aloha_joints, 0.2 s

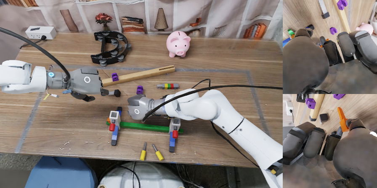R joints -25 -39 -48 -107 -112 49 -6, 508 19 52, 69 5 -72, 6 -100 -1, 13, tips -33 -154 231, -34 -175 231, -9 -140 134, 11 -142 126, 27 -153 114. L joints 24 68 35 -102 60 -52 0, 497 178 152, 30 0 -95, 43 -89 13, 26, tips -39 151 227, -39 184 227, -13 148 138, 9 151 137, 24 157 119. Camera 111 -3 786, 53 2 -85, 3 -100 0
[0.417, 1.192, 0.613, -1.782, 1.039, -0.916, 0.006, 0.27, -0.039, 0.151, 0.227, -0.039, 0.184, 0.227, -0.013, 0.148, 0.138, 0.009, 0.151, 0.137, 0.024, 0.157, 0.119, -0.431, -0.685, -0.834, -1.862, -1.947, 0.847, -0.099, 0.13, -0.033, -0.154, 0.231, -0.034, -0.175, 0.231, -0.009, -0.140, 0.134, 0.011, -0.142, 0.126, 0.027, -0.153, 0.114]

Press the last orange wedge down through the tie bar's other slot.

[0.417, 1.192, 0.613, -1.782, 1.039, -0.916, 0.006, 0.30, -0.039, 0.152, 0.227, -0.038, 0.184, 0.227, -0.013, 0.148, 0.138, 0.009, 0.151, 0.137, 0.024, 0.157, 0.119, -0.430, -0.686, -0.832, -1.863, -1.946, 0.847, -0.098, 0.00, -0.033, -0.154, 0.231, -0.034, -0.175, 0.231, -0.009, -0.140, 0.134, 0.011, -0.142, 0.126, 0.027, -0.153, 0.114]
